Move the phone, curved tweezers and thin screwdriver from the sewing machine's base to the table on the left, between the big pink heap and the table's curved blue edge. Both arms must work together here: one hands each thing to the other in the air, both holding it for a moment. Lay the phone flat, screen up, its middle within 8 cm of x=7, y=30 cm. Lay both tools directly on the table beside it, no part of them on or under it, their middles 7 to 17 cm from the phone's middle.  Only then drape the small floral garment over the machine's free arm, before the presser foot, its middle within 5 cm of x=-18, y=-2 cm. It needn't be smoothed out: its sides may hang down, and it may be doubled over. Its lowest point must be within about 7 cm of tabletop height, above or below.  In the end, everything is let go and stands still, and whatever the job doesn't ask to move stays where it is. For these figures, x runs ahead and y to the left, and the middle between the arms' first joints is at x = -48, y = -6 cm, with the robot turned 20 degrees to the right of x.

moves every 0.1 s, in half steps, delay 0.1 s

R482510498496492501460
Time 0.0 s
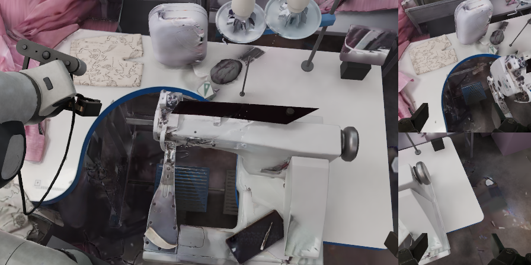C569 R605707275519588544591502459088e528661144 L441708351521588543592496461088e395661206

R463518497494482499460
R437530494490470499460
R418536493488462500476
R426528492492468499491
R422526488492466499500
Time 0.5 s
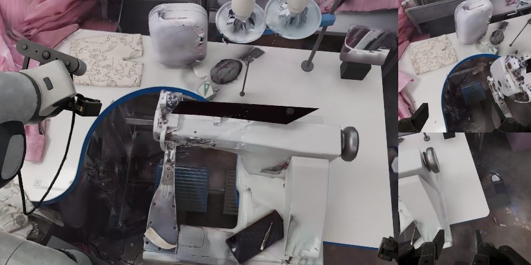C569 R597713275512591540596500472046e532662143 L441708351521588543592496461088e395661206

R415528485492462497500
R425522484494466497500
R419526485496464499500
R413528483494462499500
R423524484496466501500
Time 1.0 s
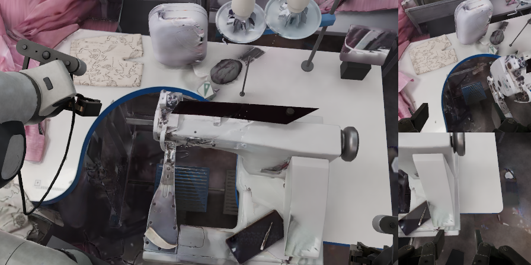C569 R585719274505594534600498493046e538663139 L441708351521588543592496461088e395661206

R417526485494466501500
R413530485494464501500
R420526487494466501500
R416530487494466501500
R412532488494464501500
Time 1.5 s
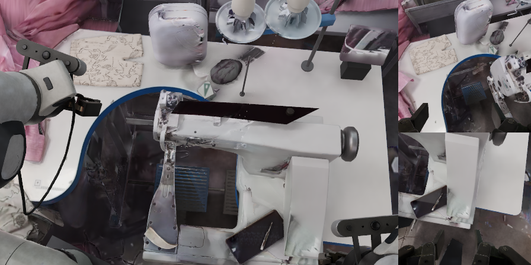C569 R571726273499596528599498513046e545664137 L441708351521588543592496461088e395661206

R414532489494466501500
R412536492494466499500
R410538494492466499500
R407542498492466499500
R407544502492466499500
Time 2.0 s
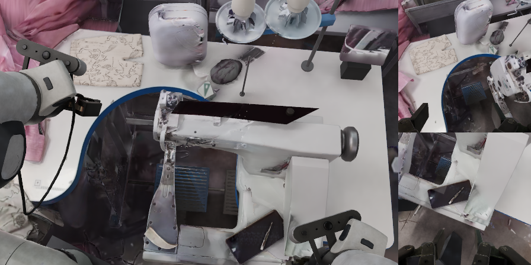C569 R556733271495597522594497534046e553663137 L441708351521588543592496461088e395661206

R406548508490468499500
R407550512490470499500
R433538511492478499500
R433538513492480499500
R429540515492480499500
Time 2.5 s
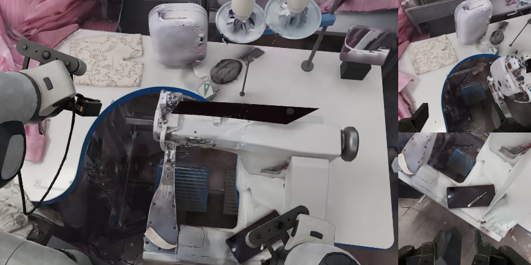C569 R541741271494598516587497549046e560657142 L441708351521588543592496461088e395661206

R416544517492478499500
R433534515492482501500
R429536515492484499500
R424534520492484499500
R410538522492482499500
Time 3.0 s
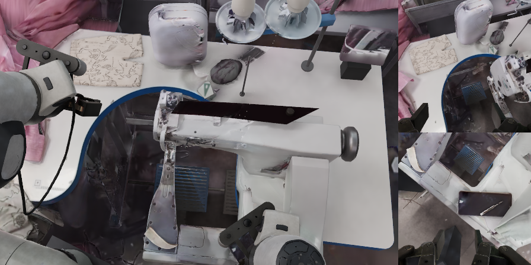C569 R530748273495599513581497558046e561648153 L441708351521588543592496461088e395661206

R426528520492486499500
R424532520492486499500
R418536521492486499500
R408542522492486499500
R423532516492490501500
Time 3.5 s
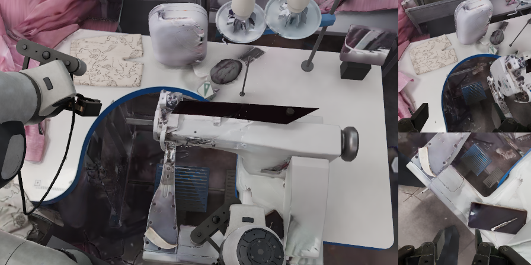C569 R518755275496599510574496568046e559640166 L441708351521588543592496461088e395661206

R422536519490490501500
R416538519490488501500
R406544523492486499500
R422534517492490499500
R420538517492490499500
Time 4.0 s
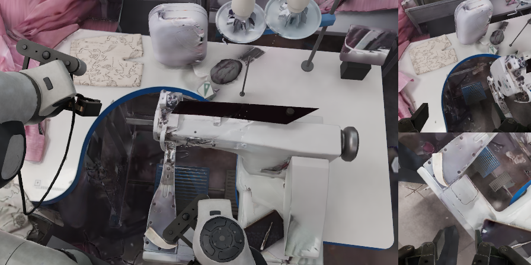C569 R505762277497600506567497574046e554635182 L441708351521588543592496461088e395661206

R418540521492488499500
R412546524494486497500
R430536521496488497500
R432548521496490497500
R437558525496490497500
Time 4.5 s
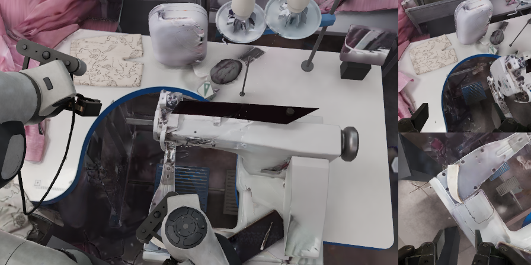C569 R493769279498600502560499580046e548633198 L441708351521588543592496461088e395661206

R433568527496488497500
R446554521496492497500
R459558524496496499500
R473558524
R483556524
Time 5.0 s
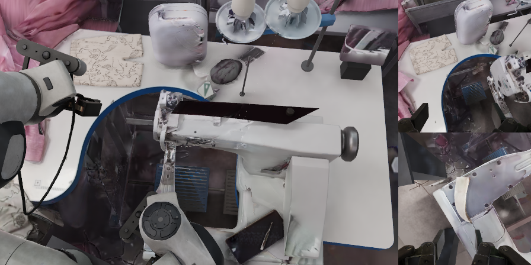C569 R485779281500600500555500583046e544635213 L441708351521588543592496461088e395661206

R487552522500500500500
R489542520
R490534519
R492528519
R494524519
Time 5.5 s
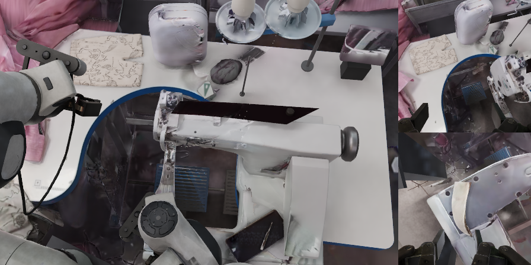C569 R484787282500600499555501584046e541637223 L441708351521588543592496461088e395661206

R496522519
R496522517
R496522517
R494518515
R494512515
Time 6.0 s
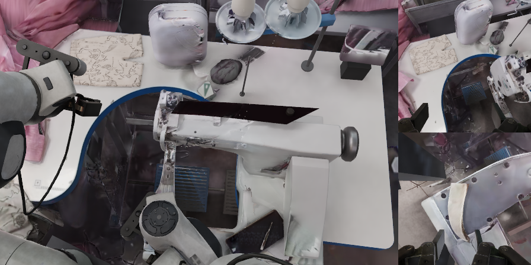C569 R484791283500600499555501584046e541639226 L441708351521588543592496461088e395661206

R494508513
R494504513
R496502513
R495502511
R495504509
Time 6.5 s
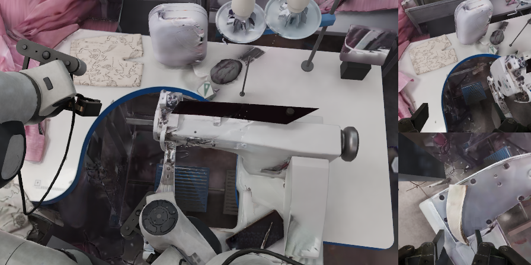C569 R484791284500600500555500584046e540639228 L441708351521588543592496461088e395661206

R497504506
R498504502
hold
hold
hold
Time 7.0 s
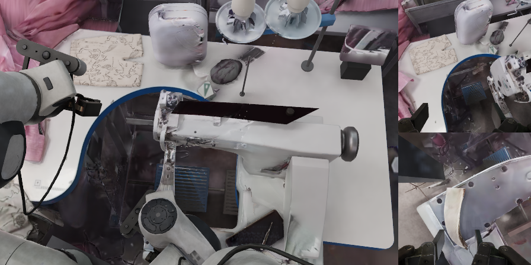C569 R484792285500600500555500583046e540640229 L441708351521588543592496461088e395661206

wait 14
R499502496
R497506494500502500500
R497510492
R497516490500504500500
R499516492
R501516492
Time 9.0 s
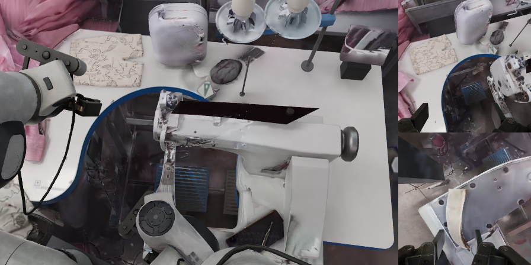C569 R483792284500600501556499583046e540640229 L441708351521588543592496461088e395661206

R503516494
R503514496
R503514496
R502510498
R500504498
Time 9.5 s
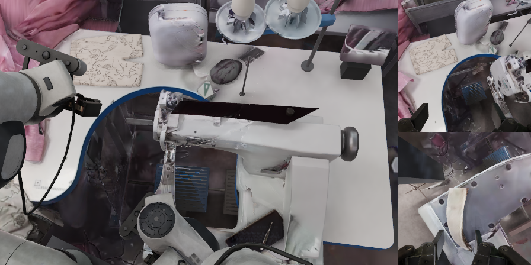C569 R483794284500600500557500582046e539640230 L441708351521588543592496461088e395661206

hold
hold
R498496502
R498496502
R500496502
R500496502
R500496502
R500496502
R500496502
R500496502
R500496502
R500496502
R500496502
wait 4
R502496498
R502494498
R502494498
R502494498
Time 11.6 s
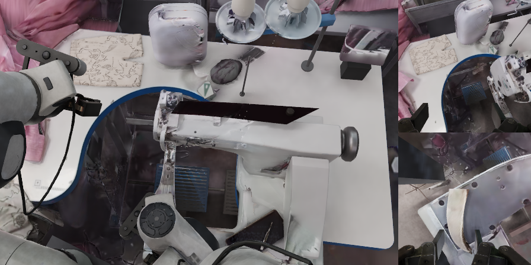C569 R483794284499600500557500582046e539640230 L441708351521588543592496461088e395661206

R504498497498500498460
R503502496498500498460
R501502496498500498460
R500502498498500500469
R500502498498500500469
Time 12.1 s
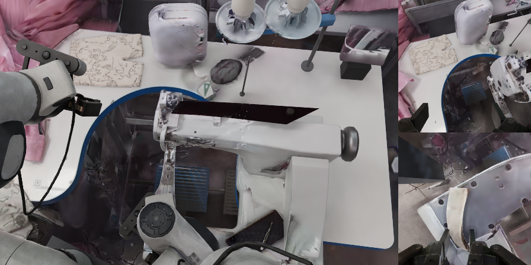C569 R483794284500600500557500582031e539640230 L441708351521588543592496461088e395661206

R500502498498500500469
hold
hold
hold
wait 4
R498476498 L499516496492492499476
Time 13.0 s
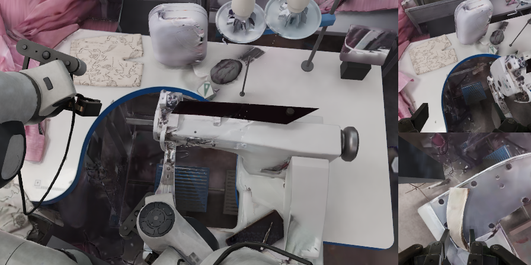C569 R483794284500600500557500582031e539640229 L441708351521588543592496461088e395661206

R497448496 L499530492482486500476
R487424512504506503490 L498546488474478501478
R479406527511514505490 L500552488468476502494
R478412531513516504490 L499546490472476502500
R470428544515524506490 L499546492468474500500
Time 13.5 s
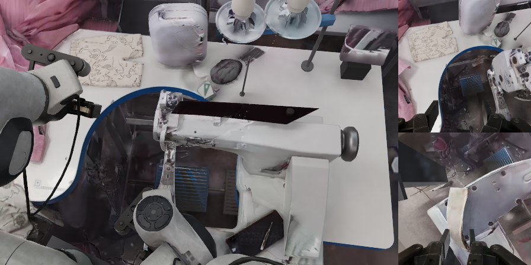C569 R480784285498600500561501580031e541638224 L441716348517592534596493472064e397657209

R459446556515532510490 L499546490466472499500
R464468547511528509490 L499532492472476500500
R455478556512530511490 L501536492470476500500
R446482566514534512490 L503540490466472501500
R453488559512528511490 L503532492472478500500
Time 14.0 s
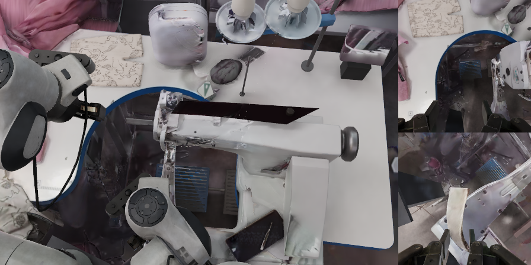C569 R474775294493599508574500568031e542637220 L440726346513597519599489488064e402650216

R446496566511526509490 L503532494472478500500
R439502573511524509490 L503534494471476498500
R434504577511524509490 L503532492471476498500
R429510584507520509490 L503538490467474498500
R425514589505516507490 L505544489466472499500
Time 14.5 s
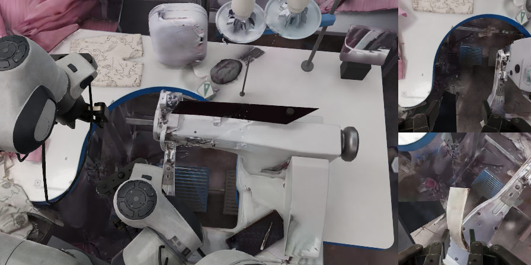C569 R465771304490598515583500556030e540638225 L440734344511599505599489503064e406643225

R437518575504512503490 L505534491472476500500
R446522568502510502490 L505540491468474500500
R451522559502508500490 L507544489464472499500
R466520545502506498490 L506552487460468499500
R476516533 L506558487458466500500
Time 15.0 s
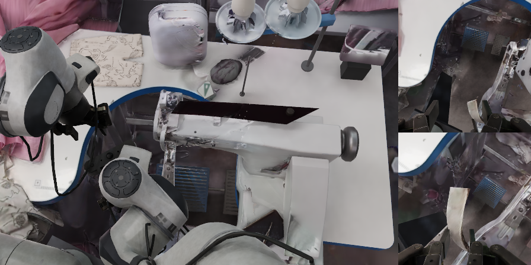C569 R457771313488598516586502552030e537642233 L440743340512599488597491521064e410638238

R485516522 L512566482456464500500
R490514517 L515572478455464498500
R494514515 L524574471461470497500
R494514515 L532572465467474498500
R494514513 L532558469476480499500
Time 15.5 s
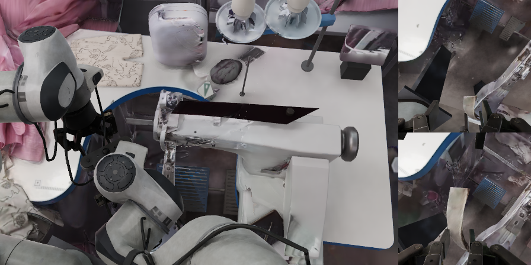C569 R456771315490598517586501551030e536644235 L442758335515593467592499540064e414633254

R493512509 L535546473486486498500
R495508507 L539538473494492499500
R497502504 L533526477498494498500
L527526478
R500496500 L522526481
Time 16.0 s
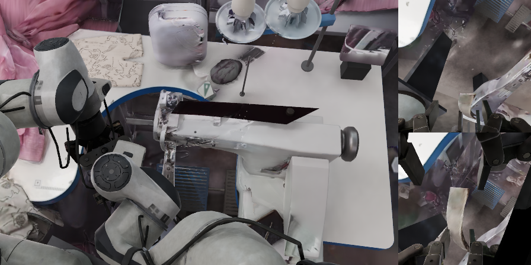C569 R455773316490598517586500550030e535645237 L446765330517591461590502543064e417633262

R500496498 L520526483
R502496498 L518526483
R502496498 L517520488
R501498496 L517520490
R503498496 L517518490
